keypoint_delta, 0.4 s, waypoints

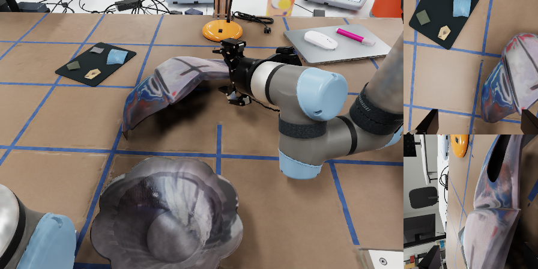R 37 381 571, -49 38 78, 16 92 -35, 88. L -212 154 584, -2 100 -3, 100 3 8, 88. Camera 481, -1 73 68, 100 1 0

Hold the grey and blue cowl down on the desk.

R547505509470492480465493480
